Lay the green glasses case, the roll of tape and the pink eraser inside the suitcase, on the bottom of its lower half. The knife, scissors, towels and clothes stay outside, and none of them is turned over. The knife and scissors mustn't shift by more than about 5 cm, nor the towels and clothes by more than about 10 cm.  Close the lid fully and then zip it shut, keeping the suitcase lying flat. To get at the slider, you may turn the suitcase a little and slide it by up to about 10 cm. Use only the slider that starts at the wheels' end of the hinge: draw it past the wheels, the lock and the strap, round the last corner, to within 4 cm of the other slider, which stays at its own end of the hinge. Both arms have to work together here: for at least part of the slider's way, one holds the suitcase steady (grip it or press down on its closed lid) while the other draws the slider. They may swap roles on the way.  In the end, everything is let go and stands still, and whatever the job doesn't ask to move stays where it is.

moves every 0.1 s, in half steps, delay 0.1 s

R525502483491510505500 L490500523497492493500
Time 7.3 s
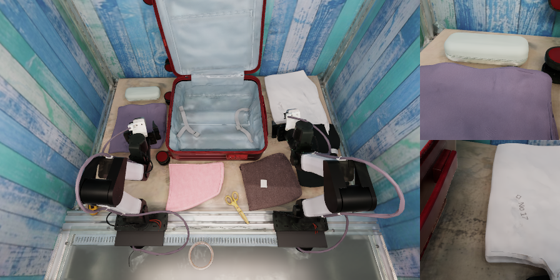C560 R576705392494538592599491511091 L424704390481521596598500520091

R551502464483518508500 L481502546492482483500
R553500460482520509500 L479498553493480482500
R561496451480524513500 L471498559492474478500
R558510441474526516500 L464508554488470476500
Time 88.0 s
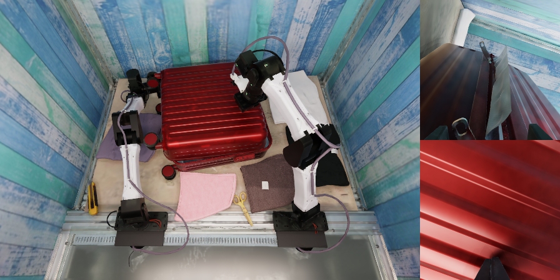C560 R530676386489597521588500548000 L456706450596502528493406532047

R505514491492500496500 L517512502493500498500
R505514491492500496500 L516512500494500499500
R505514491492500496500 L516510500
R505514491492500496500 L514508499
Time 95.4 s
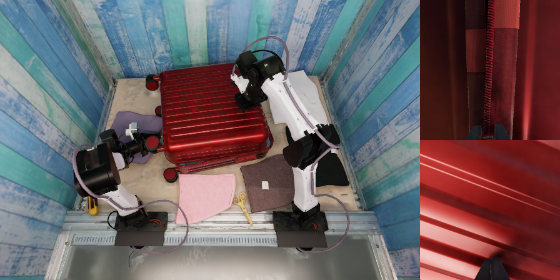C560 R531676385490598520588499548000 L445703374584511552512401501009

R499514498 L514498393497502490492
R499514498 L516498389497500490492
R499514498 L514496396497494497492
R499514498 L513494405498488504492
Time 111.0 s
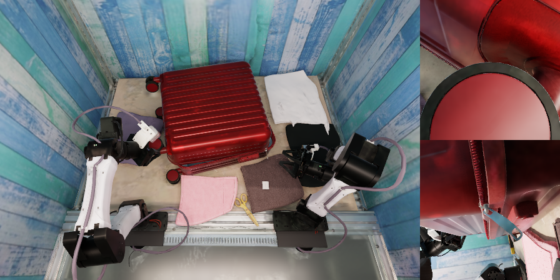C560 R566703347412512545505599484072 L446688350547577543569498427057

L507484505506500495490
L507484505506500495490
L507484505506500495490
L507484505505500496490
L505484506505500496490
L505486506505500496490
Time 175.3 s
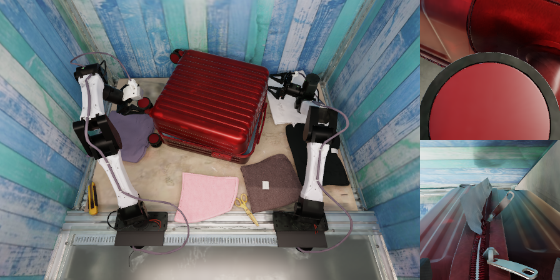C560 R566704447411501545499600495072 L429688399566574513509510401054

L502500493
L502500493
L502500493
R503498500501500502482 L502498493
R503498500501500502482 L504500492
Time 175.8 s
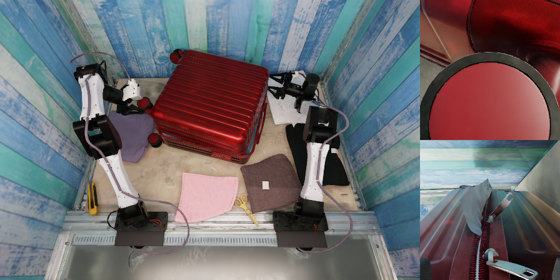C560 R566704448411501545499600495068 L429688399566574513509510401054

R503498500501500502490 L501498492
L502500490
L502498493
L502498493
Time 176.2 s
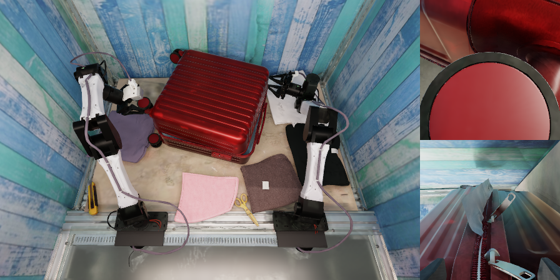C560 R566704448411501545499600496055 L429688399566574513509510401054

R500502500500500500486 L502498493
R499506498498500501486 L504500492
R499506498497500500493 L502500493
R500506500 L502500493
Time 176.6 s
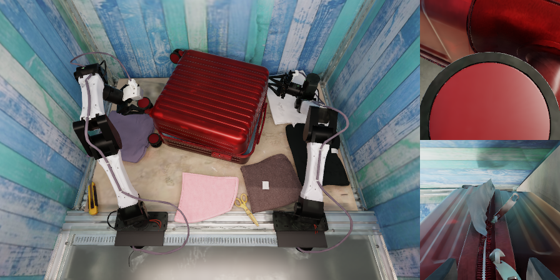C560 R566703448411500545499600497041 L429688399566574513509510401054

R500508500 L502498493
R500508500 L502498493
R502508499497500500486 L501500492
R504508499497500500486 L502500493
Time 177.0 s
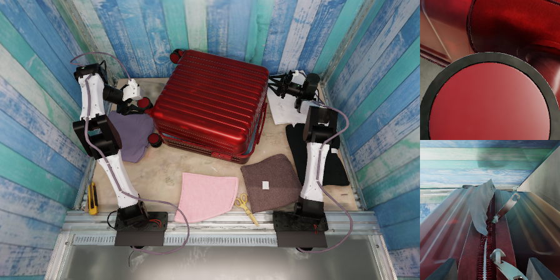C560 R566703448411500545499600497038 L429688399566574513509510401054

R507508499497500500483 L502500493
R509506498500500500490 L502498493
R509506498500500500490 L502500493
R512504498500500500494 L502498493
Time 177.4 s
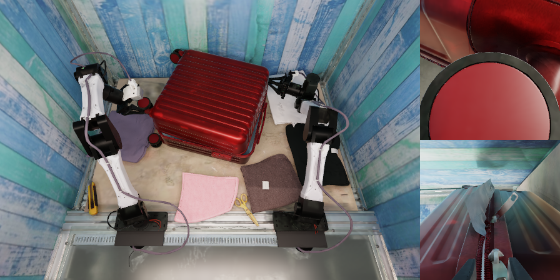C560 R566703448411501545499600496018 L429688399566574513509510401054

R512504498 L501500492
R510504497 L501500492
R510504497 L504498492
R509504498 L502500493
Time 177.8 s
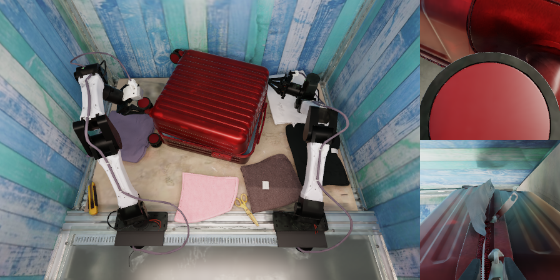C560 R566703448411501545499600496013 L429688399566574513509510401054

R509504498 L502500493
R509504498 L502498493
R509504498 L504498492
R506504498 L502498490
R502504499 L502498493
R499504498 L501500492
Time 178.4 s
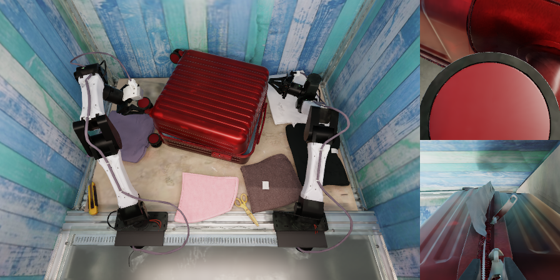C560 R568703448411501546499600496013 L429688399566574513509510401054

R496504498 L502498493
R496504498 L504498492
R497504500 L504500492
R497504500 L502498493
R497504500 L502500493
R499504498 L502498493
R499504498 L502498493
R499504498 L502500493
R499504498 L501500492
R499504498 L502500493
R499504498 L502498493
R499504498 L502500493
R498504501 L501500492
R498504501 L502498493
R498504501 L502500493
R500506500 L501498492
R500506500 L502498493
R500506500498500501494 L504500492
R500504500498500501494 L504500492
L504500492
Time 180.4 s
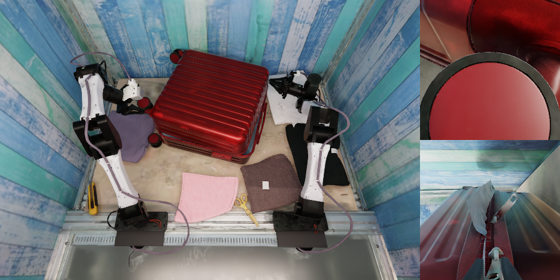C560 R568703448411501546499600496010 L429688399566574513509510401054

L501500492
L501500492
R500502500499500498491 L502500493
R500502500499500498491 L502500493
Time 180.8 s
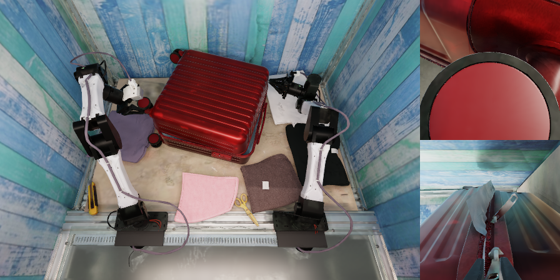C560 R568703448411500546499600496009 L429688399566574513509510401054

R500502500499500498492 L502500493
L502498493
L501498492
L502500493
L504498492
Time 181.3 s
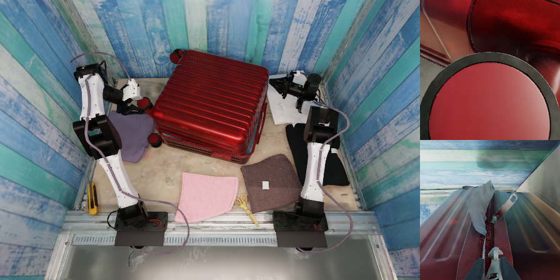C560 R568703448411501546499600497009 L429688399566574513509510401054

L502498493
L502498493
L502498493
L502498493
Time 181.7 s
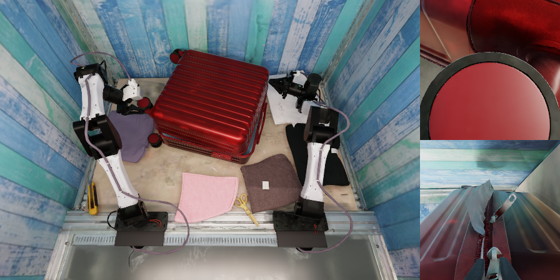C560 R568704448411501546500600497009 L429688399566574513509510401054

L501500492
L504500492
L504500492
L502500493
L501500492
L502498493
L504500492
L504500492
L502500493
L502500493
L502498493
R471502503498492501492 L501500492
R447504504498484501492 L502500493
R452504508498486501492 L502498493
R443504510501482502492 L502498493
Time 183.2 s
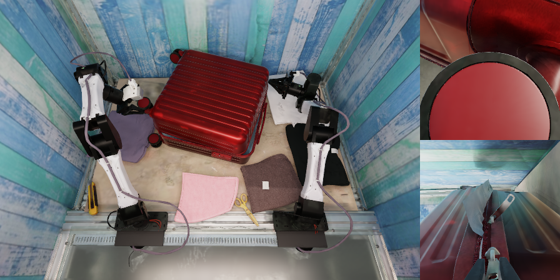C560 R567704448411502545499600495008 L429688399566574513509510401054

R439504508503480500492 L502500493
R436502510504478502492 L501500492
R435504511504478502492 L502498493
R436504510504478502492 L504498492
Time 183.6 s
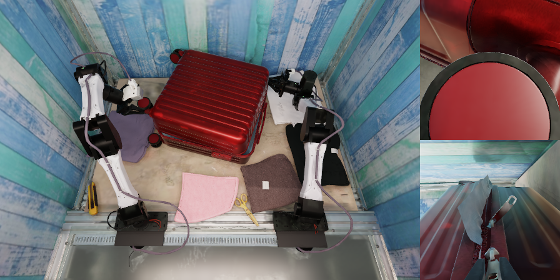C560 R563704450408501540499600495008 L429688399566574513509510401054

R442502508503480500492 L504500492
R448502503504482499492 L502500493
R457504501504486499492 L501498492
R459504500504486499492 L502498493
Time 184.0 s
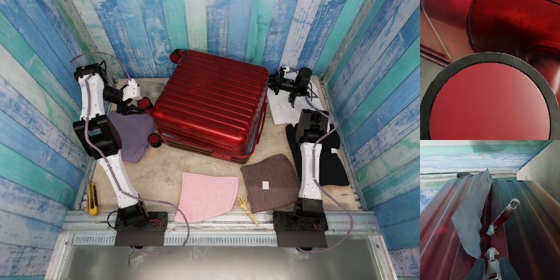C560 R558704452406501534499600494008 L429688399566574513509510401054

R457504501506486501492 L502500493
R454504501504484502492 L504500492
R454504501504484502492 L502498493
R460504499506488501492 L501498492
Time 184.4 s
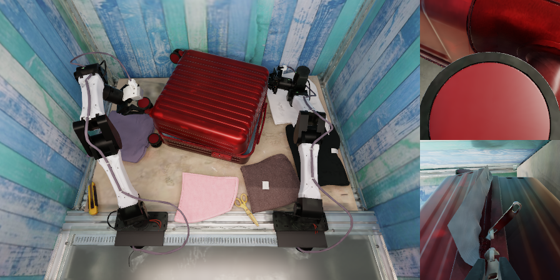C560 R556704453405501531499600494008 L429688399566574513509510401054

R466504496504490499492 L502500493
R471502495504492499492 L502498493
R472504494504492499492 L502500493
R472504494506492501492 L504498492
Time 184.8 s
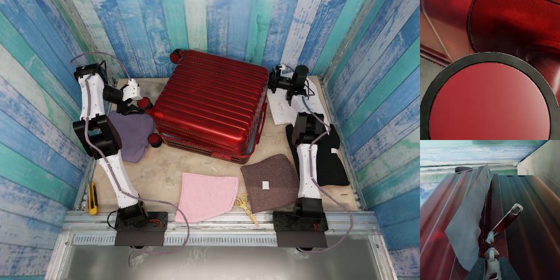C560 R554704454404501529499600494008 L429688399566574513509510401054

R472502494506492501492 L502500493
R472502494506492501492 L502500493
R477502493504494499492 L502500493
R478502492504494499492 L502500493
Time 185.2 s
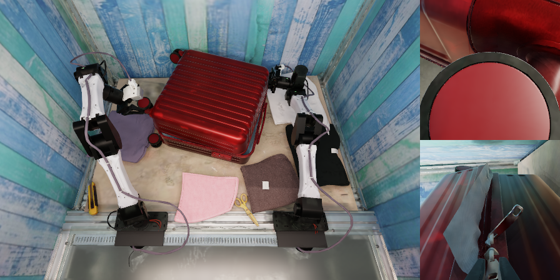C560 R554704454404501528499600494008 L429688399566574513509510401054

R481502492504494499492 L502498493
R481502492504494499492 L504498492
R489504496501496502514 L501498494500500500536
R494504499498498501509 L499498496503500500536
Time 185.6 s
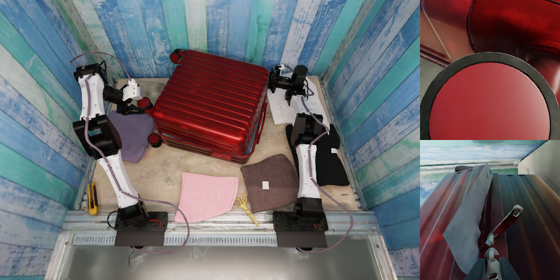C560 R554704454404501528499600494009 L429688399566574513509510401058

R519502498498498501510 L489482496495486494527
R559500496 L478460498491472489500
R587496487503508497509 L473442496489462486500
R611492478505516493508 L470430491491458482500
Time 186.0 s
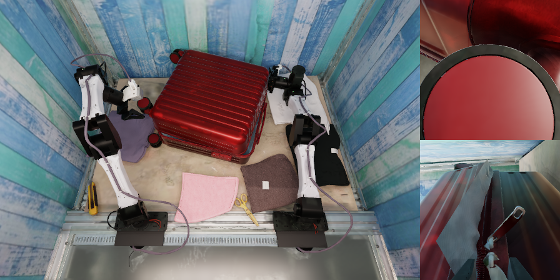C560 R551705454404500527498600493021 L427689399566574513514505401089

R612488477507518492505 L478428489493464482500
R619446476523524487510 L488418479500464484500
R616418476533528484509 L493414472504464486500
R610418473532530482505 L495418471507464487500
